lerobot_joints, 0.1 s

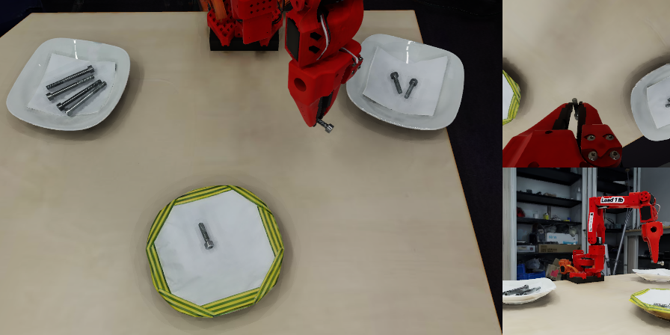R joints -23 -1 8 77 114, 183 90 80, 10 4 -99, -70 71 -4, 5. Camera 460 10 457, -47 0 -88, 0 100 0
{"j1.pos": -22.8, "j2.pos": -1.3, "j3.pos": 7.8, "j4.pos": 77.5, "j5.pos": 114.1, "grip.pos": 5}

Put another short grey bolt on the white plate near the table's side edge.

{"j1.pos": -32.9, "j2.pos": -4.6, "j3.pos": 11.1, "j4.pos": 77.1, "j5.pos": 108.7, "grip.pos": 0}
